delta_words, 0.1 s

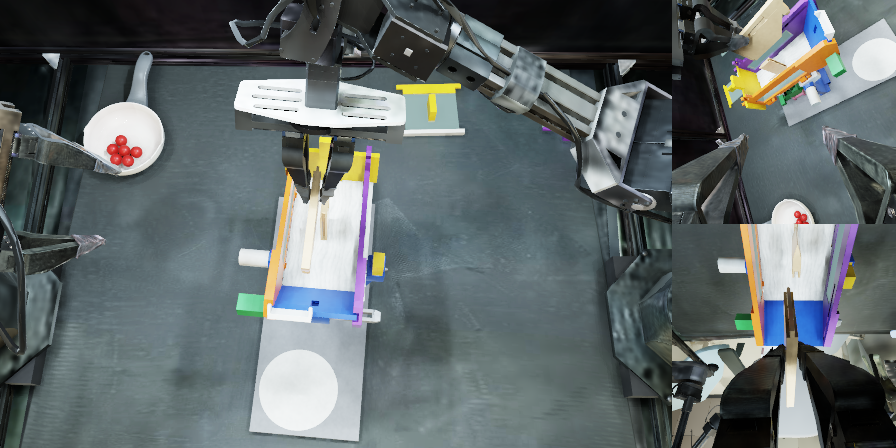R -28 583 248, -8 91 -40, 99 5 -9, 8. L -219 525 212, 76 64 13, -30 52 -80, 59. Camera 868, -1 94 35, 100 1 0

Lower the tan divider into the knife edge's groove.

R right 6 down 17 near 9 tipnear 1 tipright 3 close 8 L left 3 down 25 near 4 tipnear 20 ccw 10 tipright 8
